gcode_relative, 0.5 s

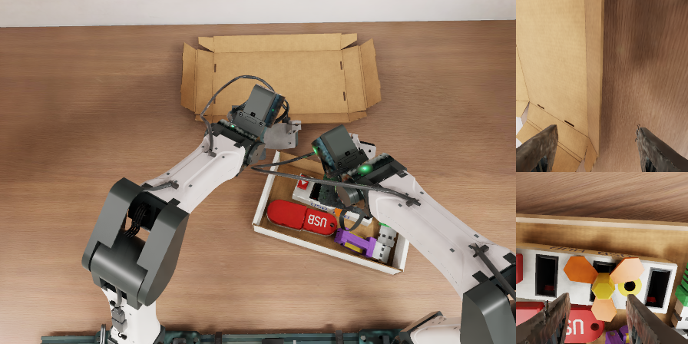R 287 -134 79, 25 -8 -97, -28 -96 1, 41. L 442 56 71, 57 1 -82, -82 0 -57, 60. Camera 33 30 886, 35 1 -94, -1 -100 -1

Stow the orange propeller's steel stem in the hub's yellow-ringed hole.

T1 G91 G1 X0.8 Y-0.7 Z-11.2 A0.1 B0.0 C-0.3 S39.6
T2 G91 G1 X0.0 Y0.0 Z0.0 A0.0 B0.0 C0.0 S60.4
